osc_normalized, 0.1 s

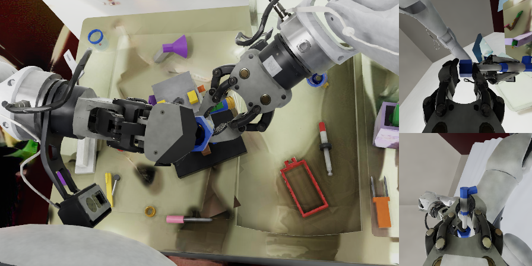R 288 -73 335, -49 77 -40, -66 -63 -40, 19. L 245 -80 432, -11 -98 -18, 40 12 -91, 27. Camera 105 -205 847, 31 25 -92, 11 -97 -23

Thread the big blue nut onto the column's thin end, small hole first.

[0.000, 0.000, 0.000, 0.005, 0.001, 0.003, 1.00, 0.004, 0.003, -0.016, 0.000, 0.000, 0.000, 1.00]
